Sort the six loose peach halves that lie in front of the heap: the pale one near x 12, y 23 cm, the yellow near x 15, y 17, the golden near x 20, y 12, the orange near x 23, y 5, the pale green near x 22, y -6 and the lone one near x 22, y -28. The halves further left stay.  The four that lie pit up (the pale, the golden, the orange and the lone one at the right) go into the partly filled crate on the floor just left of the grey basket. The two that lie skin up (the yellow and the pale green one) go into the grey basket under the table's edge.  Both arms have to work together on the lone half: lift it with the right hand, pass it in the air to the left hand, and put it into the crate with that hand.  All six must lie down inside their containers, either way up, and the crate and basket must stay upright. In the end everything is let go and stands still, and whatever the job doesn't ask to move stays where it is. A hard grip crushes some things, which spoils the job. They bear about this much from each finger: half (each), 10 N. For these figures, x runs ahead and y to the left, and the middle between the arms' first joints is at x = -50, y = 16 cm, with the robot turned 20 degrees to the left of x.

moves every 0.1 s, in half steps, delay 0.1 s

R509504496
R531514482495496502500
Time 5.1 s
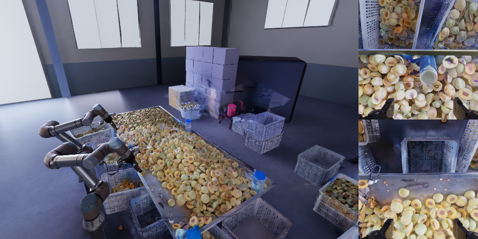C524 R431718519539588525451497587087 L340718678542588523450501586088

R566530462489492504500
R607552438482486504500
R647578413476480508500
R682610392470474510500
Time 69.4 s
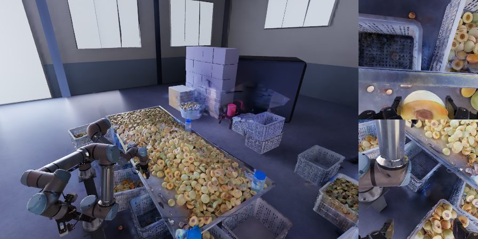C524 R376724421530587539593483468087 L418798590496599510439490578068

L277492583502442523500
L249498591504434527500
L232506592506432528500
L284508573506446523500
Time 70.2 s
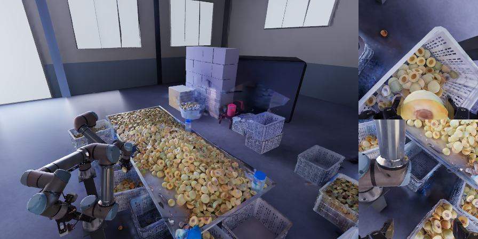C524 R376724421530587539593483468087 L360799610471596506412471537068

L316524555511454519500
L335524547512460517500
L354524541510464516500
L385520532507472513500
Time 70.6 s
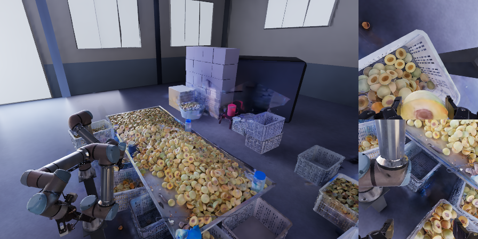C524 R376724421530587539593483468087 L338801616463593504409463519068

L422514521504480509500
L453508512503488504500
L475504505501494503500
L487502503
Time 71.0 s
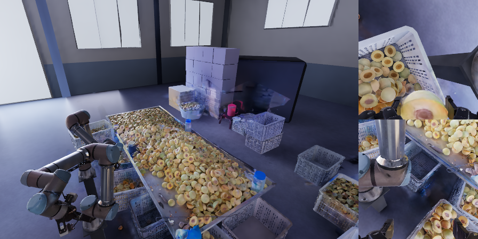C524 R376724421530587539593483468087 L329803619460591503409460511068

L493500501
hold
hold
hold
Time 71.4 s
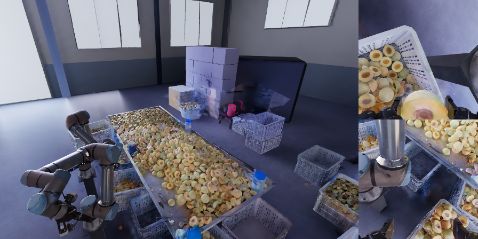C524 R376724421530587539593483468087 L328803619459591503409459510068

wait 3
L505504503503500499500
L519518507507498499500
L537540516515496496500
L560568528525494495500
L581596539535492493500
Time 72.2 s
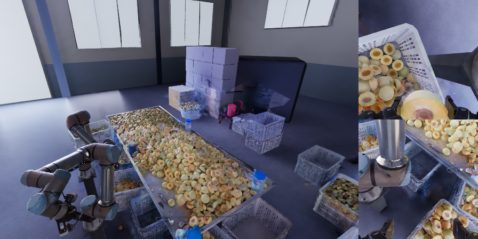C524 R376724421530587539593483468087 L331806620460591506409459508068

L597624551543490490500
L608650561548488488500
L611674573555486485500
L608692583558486482500
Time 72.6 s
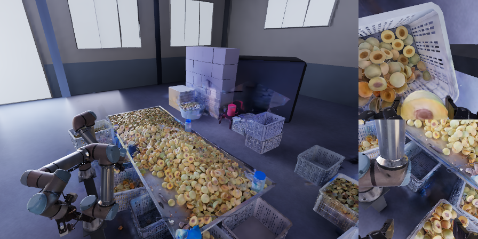C524 R376724421530587539593483468087 L342821626462590520407462496068

L598706594560486479500
L584712600561486477500
L568712606559488476500
L549704607557490475500
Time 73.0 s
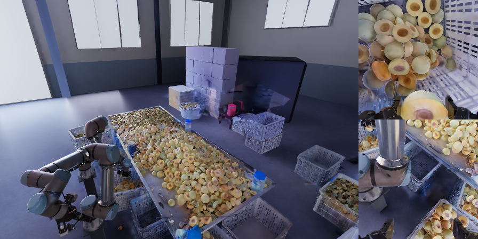C524 R376724421530587539593483468087 L354846638468586540405473483068

L530692605553492475500
L516672598548492475500
L505646588540494478500
L497618572534496481500
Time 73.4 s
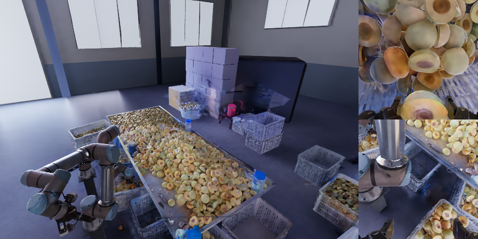C524 R376724421530587539593483468087 L358869650475578557404487475068

L495586555525498486500
L495554536516498490500
L498532521509500496500
L499516511
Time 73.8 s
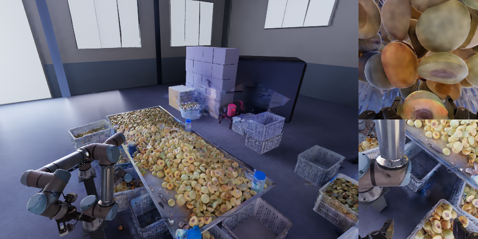C524 R376724421530587539593483468087 L357878656478573564404495473068

L500508504
L501504503
hold
hold
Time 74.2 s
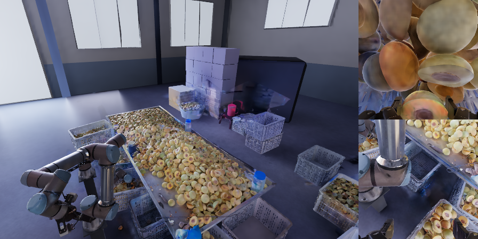C524 R376724421530587539593483468087 L357879657478573565404496473068

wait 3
L500500500500500500508
L498498499500500500508
L498498499500500500508
L498498499500500500508
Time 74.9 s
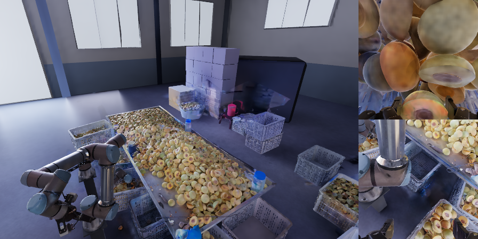C524 R376724421530587539593483468087 L357879657478573565404496473074

hold
hold
hold
hold
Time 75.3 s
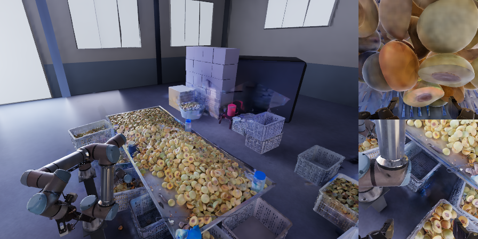C524 R376724421530587539593483468087 L357879656478573565404496473076

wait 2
L503496495497500501500
L506480483493502505500
L511454465484504510500
L513420442473506518500
L511386420464510522500
L505350402453512528500
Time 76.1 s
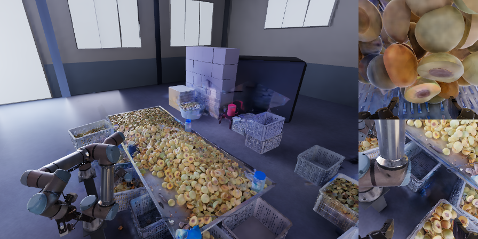C524 R376724421530587539593483468087 L358873651476576560404489475076

L494320387445516530500
L479294377437520531500
L460276375433524531500
L461324404448518523500
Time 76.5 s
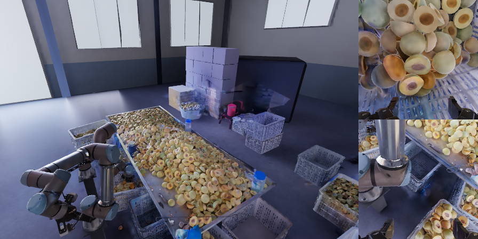C524 R376724421530587539593483468087 L357851638469585543405472486076

L446320408445520520500
L431318414444522519500
L416310413442524518500
L405312417441524515500
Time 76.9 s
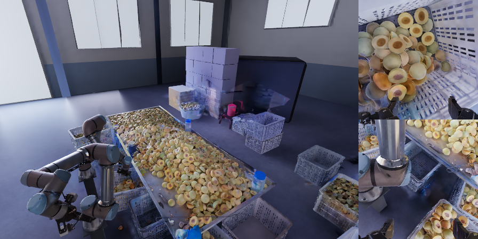C524 R376724421530587539593483468087 L351828626464590525407462502076

L405328426445522512500
L413356441453518510500
L432394457465514507500
L454432472478510504500
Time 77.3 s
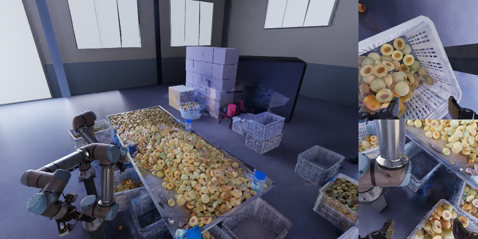C524 R376724421530587539593483468087 L340808618461592508410460519076

L474462485487506503500
L486480493493504501500
L493492496
L496496498
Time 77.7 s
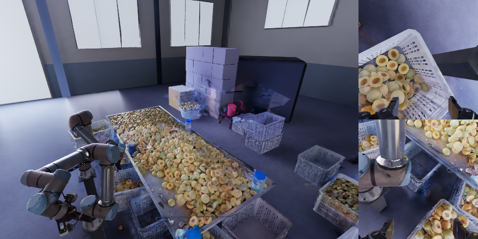C524 R376724421530587539593483468087 L337803616460592504411460523076

hold
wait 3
L509500500
L536496496502506496500
L575492488502512492500
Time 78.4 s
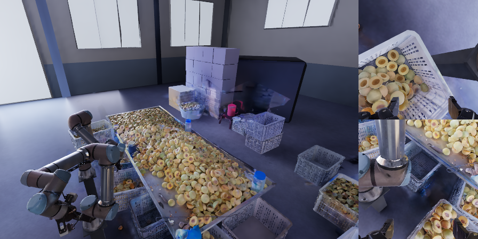C524 R376724421530587539593483468087 L337803616460592504411460524076

L626486480504522487500
L677482468505530480500
L725482456508540475500
L768482444513546471500
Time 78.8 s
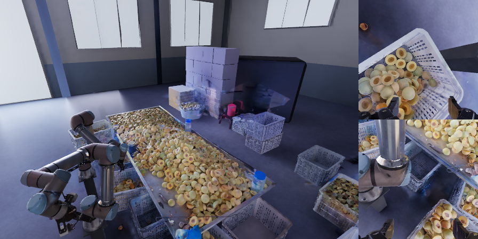C524 R376724421530587539593483468087 L353801613466594509412465532076

L718488453510538476500
L742490445513542475500
L766494434514546471500
L716496445512536477500
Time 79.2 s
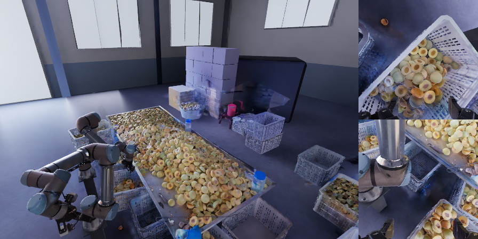C524 R376724421530587539593483468087 L382800607479596518415473546076

L747502431515542474500
L768508420519546471500
L717508434515538479500
L741514422517542475500
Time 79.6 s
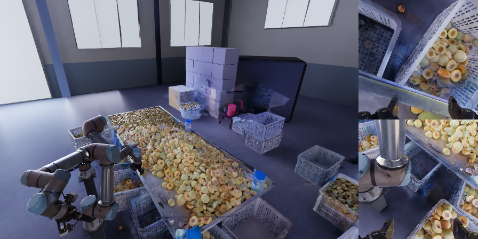C524 R376724421530587539593483468087 L412800599494596527422478559076

L751520414521544472500
L701518429518534478500
L715524420521536477500
L715528415523538476500
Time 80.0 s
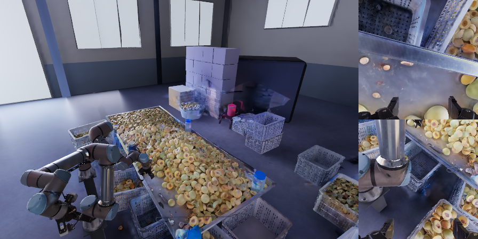C524 R376724421530587539593483468087 L438802590508594534431481570076

L722534410524540474500
L716536409526538475500
L695538414525536477500
L664536423524530479500
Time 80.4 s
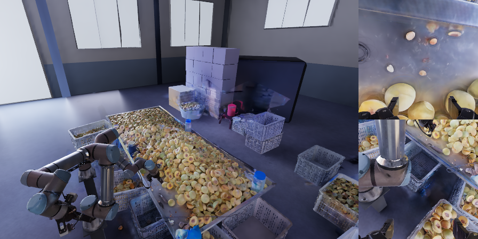C524 R376724421530587539593483468087 L464806579523589540441480578076

L630530438520524483500
L592524455515516487500
L559516471509510491500
L533510483504506496500
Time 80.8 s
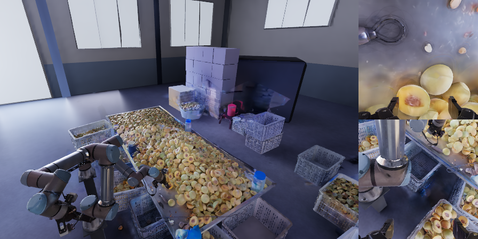C524 R376724421530587539593483468087 L479809572533583544447477582076

L518506491
L509504496
L505502498
hold
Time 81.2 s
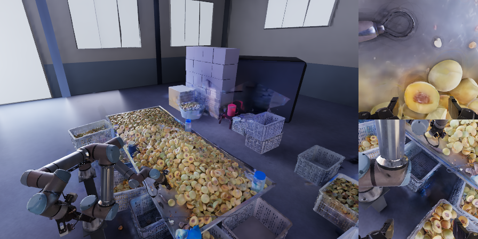C524 R376724421530587539593483468087 L481810571534583544448477582076

hold
hold
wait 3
L501504503500496500491
L504508506500494500491
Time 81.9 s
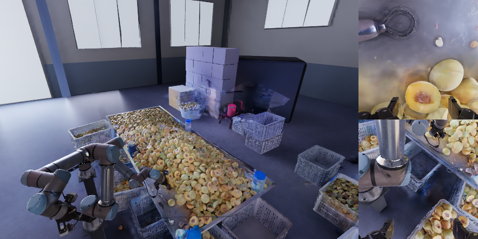C524 R376724421530587539593483468087 L481810571535583544448477582076

L504512509500492500491
L504514509500492500490
L505514512500494500500
L505514512
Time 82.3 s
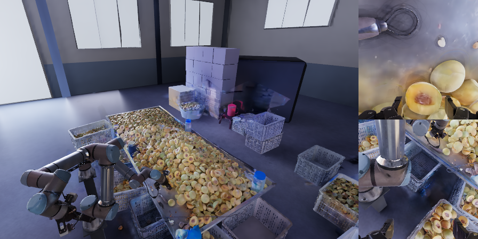C524 R376724421530587539593483468087 L482811571533583545446477581067

L505512512500496500500
L504510509
L503510508
L503508508
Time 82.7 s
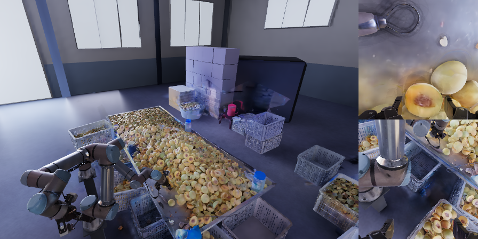C524 R376724421530587539593483468087 L482813572533583546445478580066

L503508508
L503508508
L504508506
L504508506
